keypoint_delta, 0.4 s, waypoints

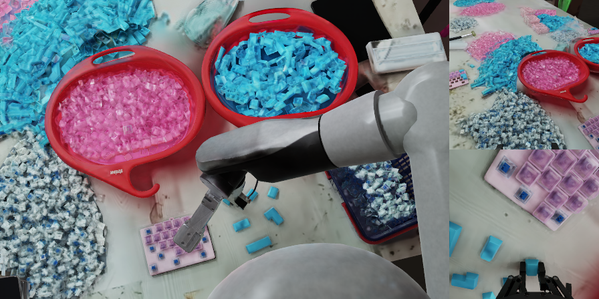R 10 1056 210, 1 100 1, -80 0 60, 17. L -403 804 32, 13 60 79, 99 -2 -15, 69. Camera 1072, 0 96 29, 100 0 0

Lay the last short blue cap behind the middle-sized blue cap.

R501502500510500488487500506
